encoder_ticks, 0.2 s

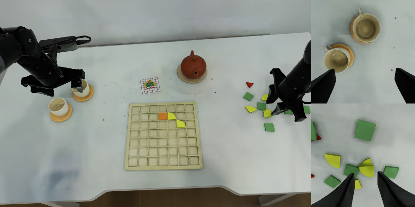R joints 2 112 -69 9 50 67, 357 -323 42, 1 13 -99, -99 -10 -2, 34. L joints 8 108 -83 -2 59 -8, 411 288 120, 17 -2 -99, 6 -100 3, 83. Camera 20 -2 630, 54 4 -84, -3 -100 -7
2069,3317,1261,2155,2617,2807,34,2142,3280,1106,2021,2715,1955,83

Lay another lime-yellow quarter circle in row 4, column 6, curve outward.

2069,3325,1261,2153,2614,2808,34,2142,3280,1106,2021,2715,1955,84
